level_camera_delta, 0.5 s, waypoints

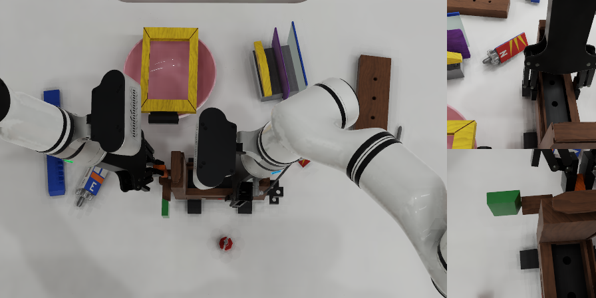R 14 903 201, -26 97 1, 0 0 100, 52. L -101 858 209, 49 87 0, 0 0 -100, 7. Camera 950, 0 96 27, 100 0 0

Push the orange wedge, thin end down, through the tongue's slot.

R500500500500500500458 L510507500501501500493
